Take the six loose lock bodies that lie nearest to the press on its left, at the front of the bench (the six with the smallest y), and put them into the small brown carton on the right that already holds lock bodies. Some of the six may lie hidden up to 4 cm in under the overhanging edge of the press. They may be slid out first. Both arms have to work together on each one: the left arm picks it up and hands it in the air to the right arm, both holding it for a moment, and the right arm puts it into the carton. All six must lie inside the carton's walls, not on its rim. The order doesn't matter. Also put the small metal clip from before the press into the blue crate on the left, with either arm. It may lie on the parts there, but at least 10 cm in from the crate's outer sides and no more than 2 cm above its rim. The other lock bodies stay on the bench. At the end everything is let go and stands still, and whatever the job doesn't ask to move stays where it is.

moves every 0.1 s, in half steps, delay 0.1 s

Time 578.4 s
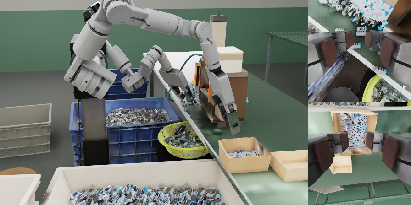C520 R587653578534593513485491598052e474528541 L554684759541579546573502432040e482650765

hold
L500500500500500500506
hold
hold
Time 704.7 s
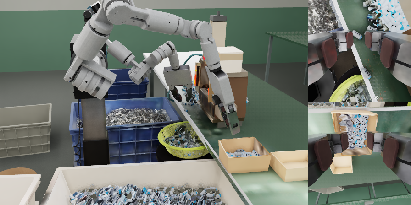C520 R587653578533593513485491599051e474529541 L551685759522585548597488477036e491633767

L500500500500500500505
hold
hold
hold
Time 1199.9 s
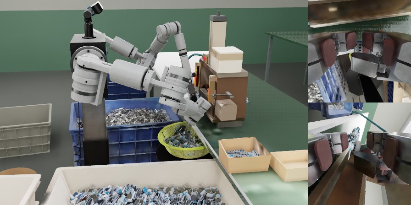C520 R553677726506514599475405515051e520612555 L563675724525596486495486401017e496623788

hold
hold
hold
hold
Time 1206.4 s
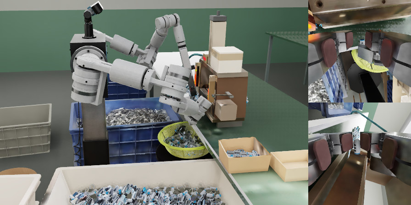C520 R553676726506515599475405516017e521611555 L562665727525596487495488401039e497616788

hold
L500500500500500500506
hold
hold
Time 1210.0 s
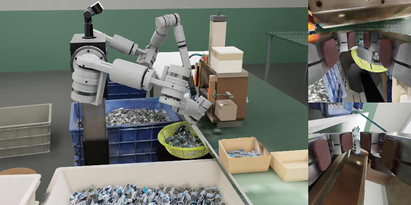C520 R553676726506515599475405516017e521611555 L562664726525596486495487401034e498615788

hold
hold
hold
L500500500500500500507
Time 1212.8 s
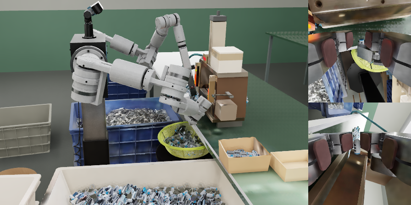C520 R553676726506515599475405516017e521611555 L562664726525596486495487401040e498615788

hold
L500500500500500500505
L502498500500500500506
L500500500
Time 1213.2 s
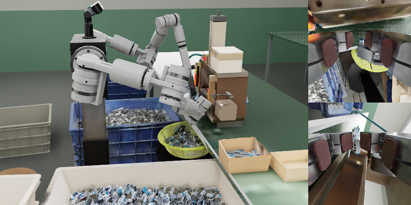C520 R553676726506515599475405516017e521611555 L562664726525596486495487401039e498615788

hold
L500500500500500500506
hold
hold
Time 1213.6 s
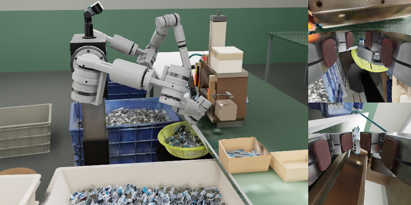C520 R553676726506515599475405516017e521611555 L562664726525596486495487401040e498615788

hold
L500500500500500500506
hold
hold
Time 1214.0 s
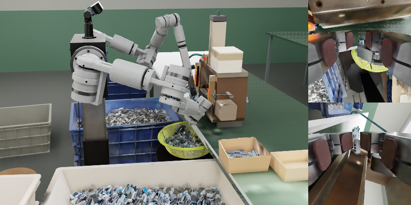C520 R553676726506515599475405516017e521611555 L562664726525596486495487401040e498615788

hold
L500500500500500500505
L500500500500500500505
hold
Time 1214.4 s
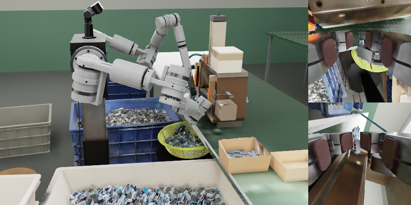C520 R553676726506515599475405516017e521611555 L562664726525596486495487401040e498615788

hold
hold
L500500500500500500505
hold
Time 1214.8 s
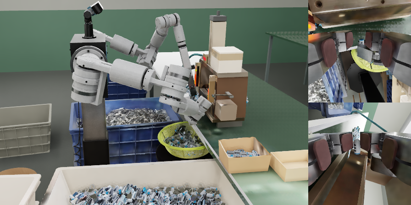C520 R553676726506515599475405516017e521610555 L562664726525596486495487401039e498615788

R493498491496494497500
R487498480492490497500 L500500500500500500508
R489496476491492495500
R487498476489490492500
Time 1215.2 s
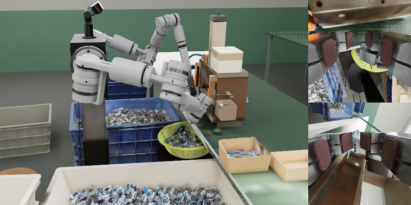C520 R552675723502518598472405517017e521605555 L562664726525596486495487401037e498615788

R491496480491492495500
R493502479491494495500 L500500500500500500507
R494504475490494497500
R494502473490494497500
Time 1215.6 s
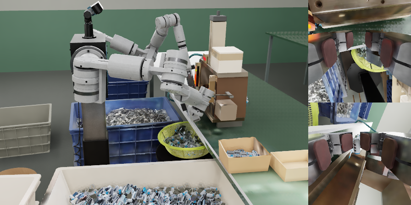C520 R550675718497525597468408523017e521596555 L562664726525596486495487401035e498615788

R496502473491494495500 L500500500500500500506
R496504473490492497500
R495504477492494497500
R499504478492496497500
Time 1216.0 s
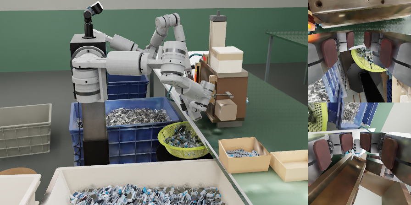C520 R547675713492531595464410527017e521588555 L562664726525596486495487401034e498615788

R500504474490496497500 L500500500500500500507
R502504472490496497500
R504504474490498497500
R504504474490498497500
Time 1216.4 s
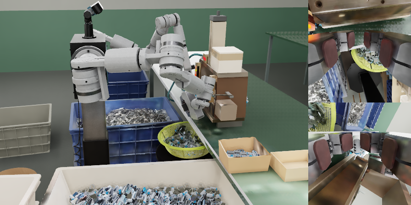C520 R548676707491538592461413532017e520581555 L562664726525596486495487401034e498615788

R502504474492496497500 L500500500500500500505
R502506472490496497500
R503504482494498499500
R504500484496500499500 L500500500500500500506
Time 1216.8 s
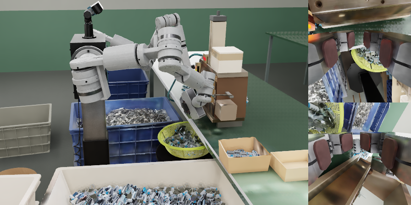C520 R548678702490544589459416536017e518575556 L562664726525596486495487401033e498615788

R503504476492500499500 L500500500500500500506
R504504472492498497500
R506502475492498497500
R508504473492500499500 L500500500500500500506
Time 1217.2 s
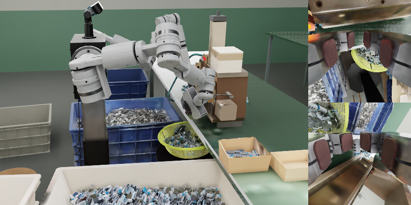C520 R549678697490548587458419540017e517571556 L562664726525596486495487401035e498615788

R508504473492500497500
R506506473490498497500
R503502478492498499500
R507500481494500499500 L500500500500500500508
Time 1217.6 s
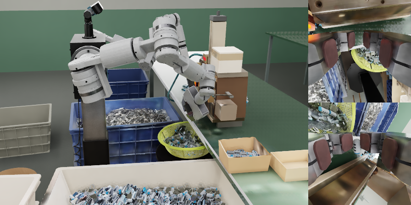C520 R550679692490554584456422545017e515566556 L562664726525596486495487401035e498615788

R510502475494500499500
R508502473492500497500
R508502473492500497500
R510502473492500497500 L500500500500500500507
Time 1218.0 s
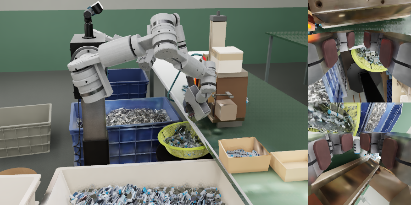C520 R552679686491558581455425548017e514562556 L562664726525596486495487401037e498615788

R510502473492502499500
R510500475492500499500
R507502481 L500500500500500500506
R507502479494500497500
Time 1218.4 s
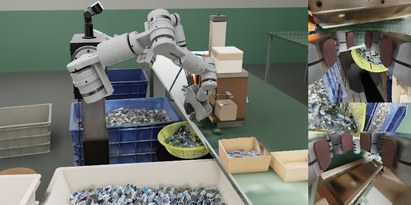C520 R553680681491562578454428552017e512558557 L562664726525596486495487401039e498615788

R510500475494502497500
R508500475494502499500
R510500473492502499500 L500500500500500500507
R512500471492502497500
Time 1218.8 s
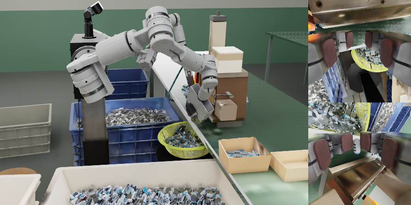C520 R556680676493566575454431556017e510555557 L562664726525596486495487401040e498615788

R510500473494502497500
R510500473494502499500
R507500479494500499500 L500500500500500500507
R509498479494500499500
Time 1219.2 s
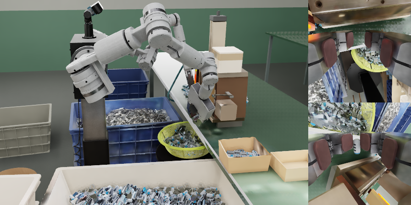C520 R557681671494569572454434560017e508552557 L562664726525596486495487401039e498615788

R510498475494502499500
R512498475494502497500
R510498473494502497500 L500500500500500500506
R510498473494502499500
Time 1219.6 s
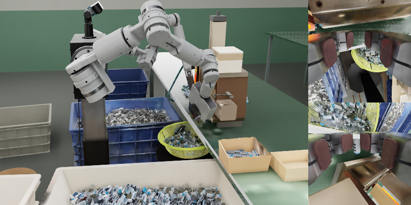C520 R559680665496572569454438563017e507549558 L562664726525596486495487401039e498615788

R510498473492502499500
R510498475492502497500
R509498481 L500500500500500500507
R511498479496502499500
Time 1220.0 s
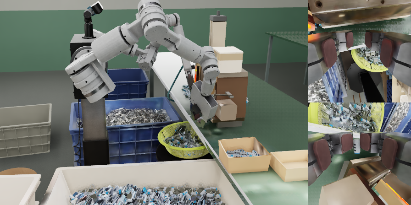C520 R561680660498576565454441566017e505546558 L562664726525596486495487401040e498615788

R510498475494504499500
R510496473494504499500
R510494473494502497500 L500500500500500500506
R510496473494502497500
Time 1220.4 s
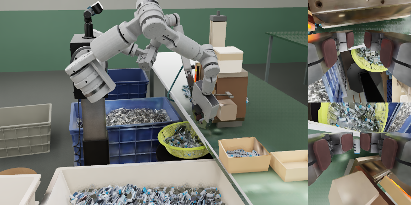C520 R563679655500578562455444570017e503543558 L562664726525596486495487401038e498615788

R512496475494502499500
R512496475494502499500
R509498479496502497500 L500500500500500500507
R509496479496504497500
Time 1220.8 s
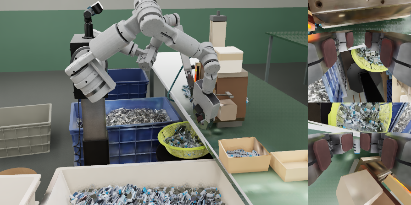C520 R564679650501581559455448572017e501541559 L562664726525596486495487401040e498615788

R510496475494504499500
R510494475494502499500
R510494475494502497500 L500500500500500500507
R510494473494504497500
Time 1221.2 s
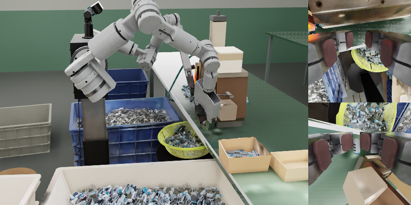C520 R566678645504583556456451575017e499539559 L562664726525596486495487401040e498615788

R510494473494504499500
R510494475494502499500
R509496481 L500500500500500500509
R509496479496504497500
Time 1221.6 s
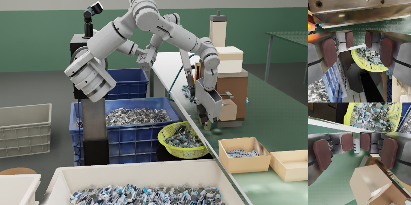C520 R568677640505585553457454578017e497536560 L562664726525596486495487401040e498615788

R510494475496504497500
R508492475494504499500 L500500500500500500505
R510492475494504499500
R510492475494502497500
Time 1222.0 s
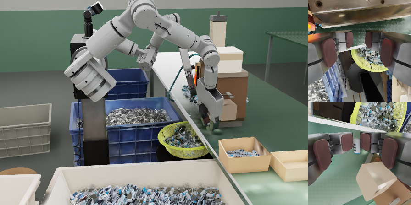C520 R571675634508587549459458581017e495534561 L562664726525596486495487401039e498615788

R510494473496504497500
R510494475496504497500 L500500502500500500507
R507494479
R507494481496502499500
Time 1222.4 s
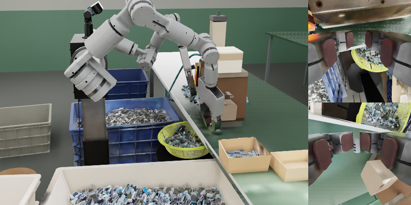C520 R573674629511588547460461583017e493532561 L562664726525596486495487401037e498615788

R509492477494504499500
R510490475494504497500 L500500500500500500508
R510492475496504497500
R510492473496504499500
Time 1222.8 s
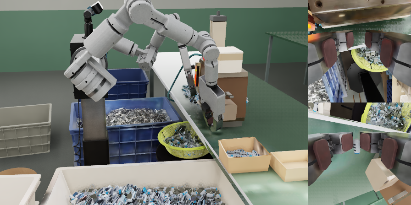C520 R574672624513589543461464585017e491530562 L562664726525596486495487401035e498615788

R508492473494504499500 L500500500500500500506
R510490475494504497500
R507492481
R507494481498504498500
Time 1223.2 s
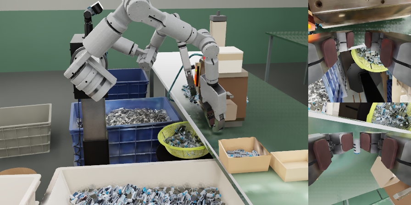C520 R576671619515591540463468587017e489529562 L562664726525596486495487401035e498615788

R508492475496504497500 L500500500500500500507
R508490475494504499500
R510490475496504499500
R510490475496504497500
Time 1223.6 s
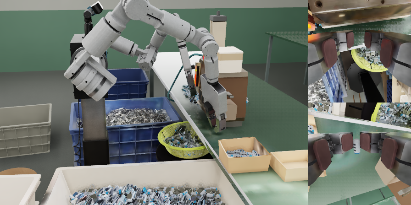C520 R577669614517592537465471589017e487527563 L562664726525596486495487401034e498615788

R508490473496504497500 L500500500500500500507
R508490473494504497500
R507492481
R505492480496504499500
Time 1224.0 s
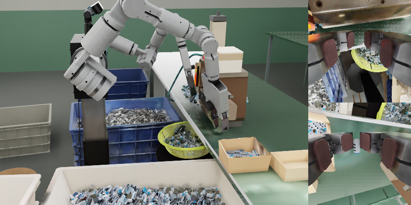C520 R579667609520592533467474591017e485525563 L562664726525596486495487401033e498615788

R507490477496506497500 L500500500500500500508
R508488475496504497500
R506488475496504497500
R508488475496504497500 L500500500500500500506
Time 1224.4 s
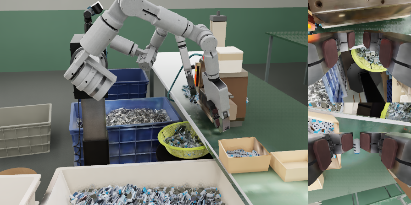C520 R580665604522593530470477593017e483524564 L562664726525596486495487401034e498615788

R508488475496504497500
R508490475496506497500
R505492480
R505490480496502499500 L500500500500500500508
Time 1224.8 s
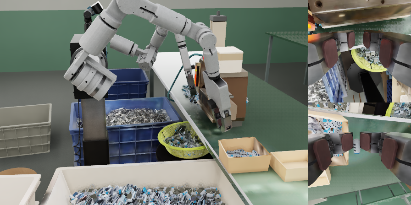C520 R582663599524593527473480594017e481522565 L562664726525596486495487401036e498615788

R507488477496504499500
R506488475496506497500
R506488475496504497500
R508488475496504497500 L502500500500500500506
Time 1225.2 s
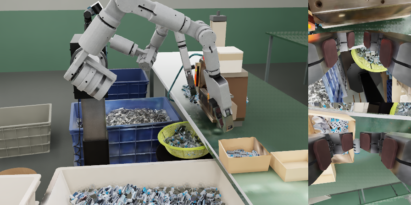C520 R583660594526593524475483595017e480521565 L562664726525596486495487401037e498615788

R506488475496506497500
R505488477496504497500
R505490480
R505492482498504498500 L500500500500500500506
